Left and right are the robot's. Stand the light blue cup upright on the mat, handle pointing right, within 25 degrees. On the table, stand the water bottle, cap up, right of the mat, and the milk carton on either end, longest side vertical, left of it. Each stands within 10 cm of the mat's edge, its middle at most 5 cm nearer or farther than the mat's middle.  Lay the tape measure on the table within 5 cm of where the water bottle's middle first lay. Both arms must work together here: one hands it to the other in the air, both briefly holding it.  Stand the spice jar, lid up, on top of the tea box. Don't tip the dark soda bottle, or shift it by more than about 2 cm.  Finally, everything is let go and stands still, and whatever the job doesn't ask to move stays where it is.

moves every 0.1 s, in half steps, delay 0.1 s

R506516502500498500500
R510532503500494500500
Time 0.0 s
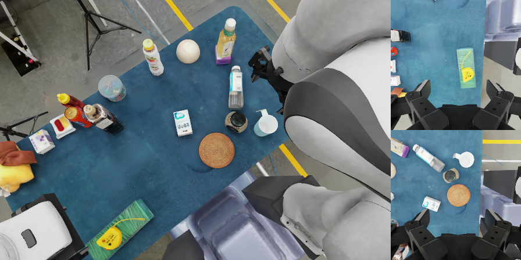C577 R540620296501600501558500418085e608537198 L438620224501600501559501419085e506537127

R519558504500482500500
R530582507501472498500
R537600507500464497500
R538608505500458497500
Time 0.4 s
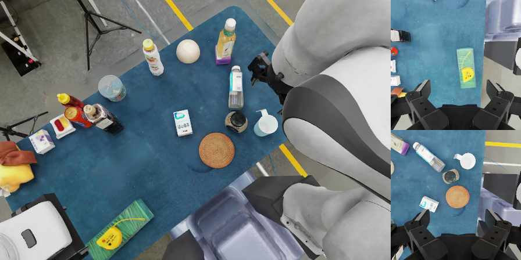C577 R541625296500600501562500422085e608537199 L438620224501600501559501419085e506537127

R529592504500462497500
R528592503500460497500
R525592503501458498500
R522582504501462498500
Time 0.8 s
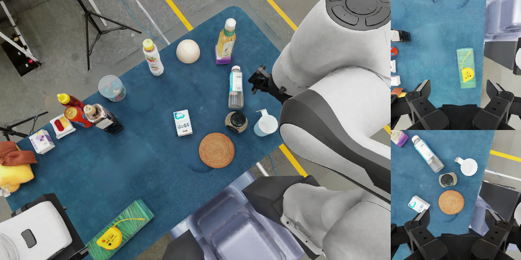C577 R547639298502600501577499436085e607535203 L438620224501600501559501419085e506537127

R523588502498460499500
R526592502498458499500
R522584501498462499500
R522590501498462499500
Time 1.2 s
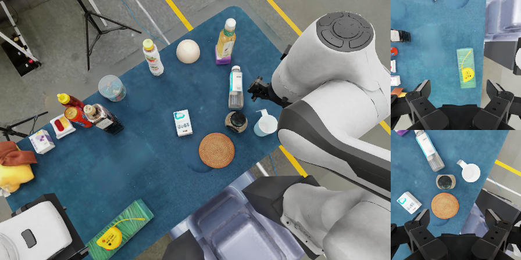C577 R551651299503600501588498452085e605533208 L438620224501600501559501419085e506537127

R522594501500458497500
R519586501500462497500
R522592501497460498500
R522596501497458498500
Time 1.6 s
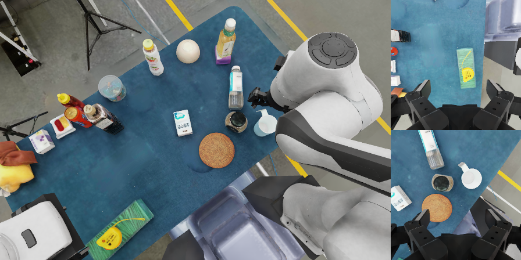C577 R554662299504600502595497469085e601531217 L438620224501600501559501419085e506537127

R520586500497464498500
R520594500498462496500
R522598501498458496500
R519590501497462498500
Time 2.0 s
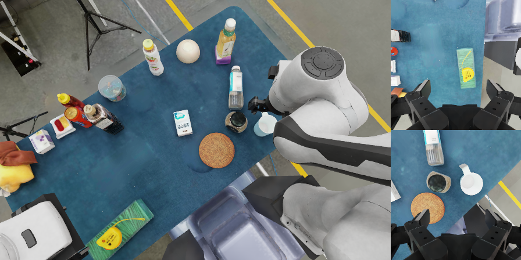C577 R557673300504600502599496486085e594529228 L438620224501600501559501419085e506537127

R520596500497462498500
R520594500497460498500
R517590500498462496500
R514582501498468496500
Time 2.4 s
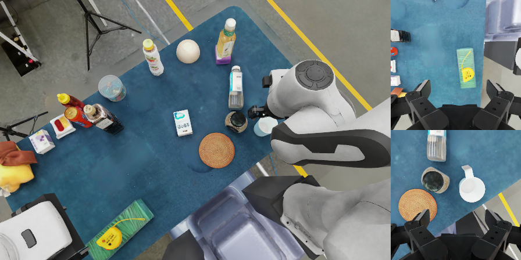C577 R560685300504600502600496505085e586530242 L438620224501600501559501419085e506537127

R512572504498472496500
R510562507498478496500
R507552508498482496500
R504544508500486497500
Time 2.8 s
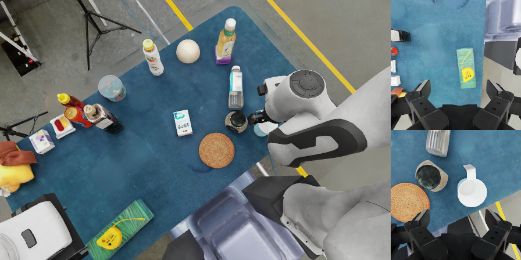C577 R562694299505600502598495518085e578533253 L438620224501600501559501419085e506537127

R502532507498490499500
R502528504500492500500
R502526504500494500500
R505528504
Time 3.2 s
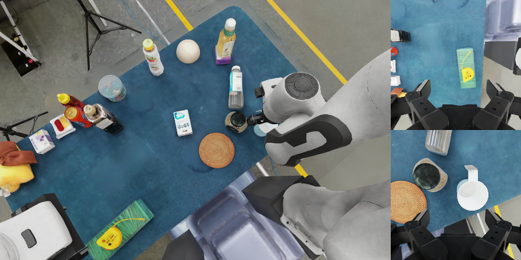C577 R562698300506600501597494522085e574536258 L438620224501600501559501419085e506537127

R505530504
R505528504500496500500
R505522504
R503516502
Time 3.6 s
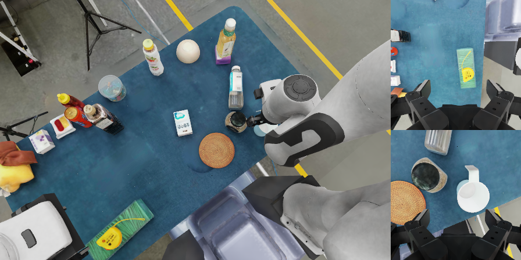C577 R562700300506600502597494523085e572538261 L438620224501600501559501419085e506537127

R502512504
R502508504
R502508504
R503508502
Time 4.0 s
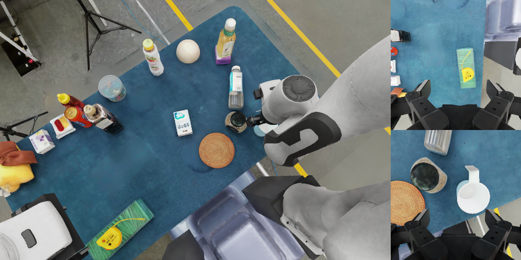C577 R562701300506600502597494523085e571538262 L438620224501600501559501419085e506537127

R503506500
R500504500
hold
hold
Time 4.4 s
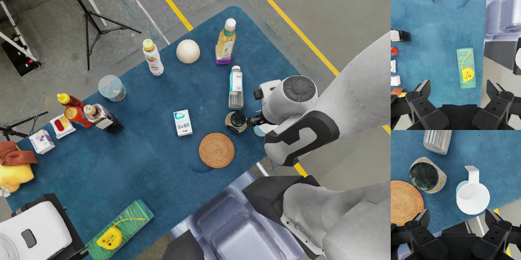C577 R562702300506600502597494524085e571539263 L438620224501600501559501419085e506537127

hold
hold
R502510501500500500460
R502520501500500500460
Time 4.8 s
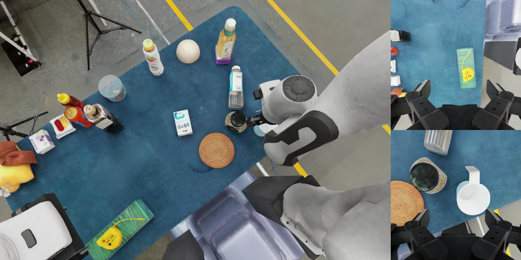C577 R562702300506600502597494524083e570540264 L438620224501600501559501419085e506537127

R502542504500500500460
R504560505498500499467
R505576506498500499476
R506582505498500499485
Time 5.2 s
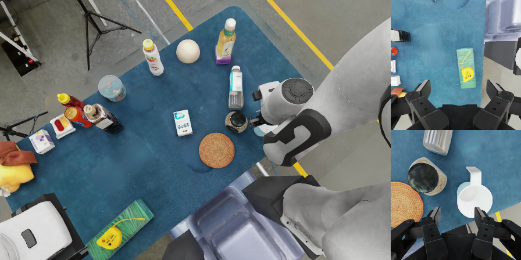C577 R562707301505600502597494525049e568543269 L438620224501600501559501419085e506537127

R506580505498500499495
R505560504
R502550504
R500540507
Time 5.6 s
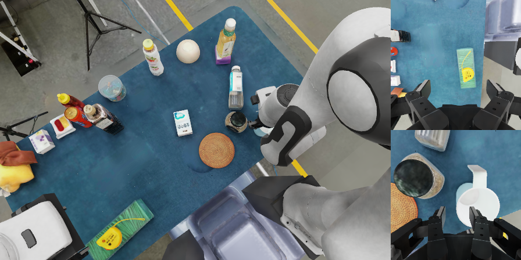C577 R563716301506600501597494526038e562552278 L438620224501600501559501419085e506537127

R498534506
R499530504
R499528504
R500520503
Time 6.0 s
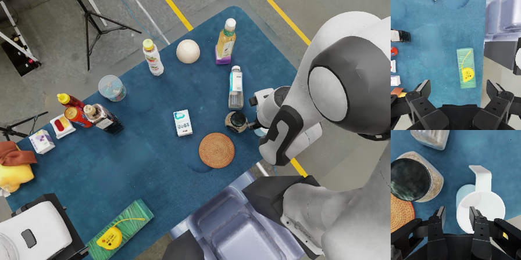C577 R564721301506600501596494526038e560557283 L438620224501600501559501419085e506537127

R500518500
R501516498
R501518496
R501514498
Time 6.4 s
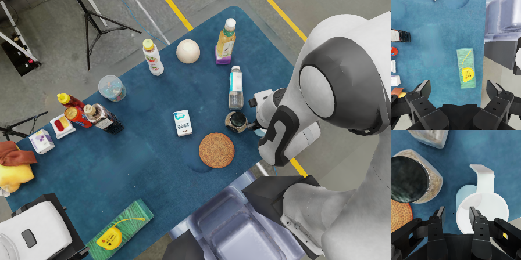C577 R564724301506600501596494526038e559560285 L438620224501600501559501419085e506537127

R500510500
R499506502
R498502503
R498500503
